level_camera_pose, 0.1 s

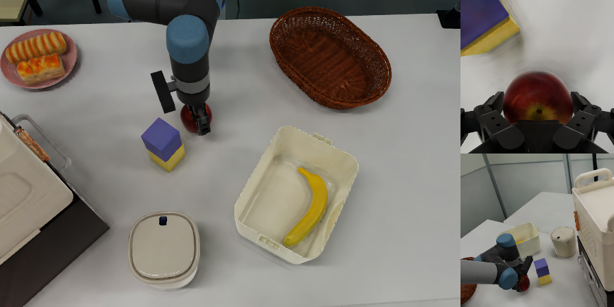R -63 828 488, 1 100 0, -36 0 93, 85. Camera 862, 2 90 43, 100 -2 0
R484707372501600500464500593085

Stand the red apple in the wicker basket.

R484707372501600500464500593081
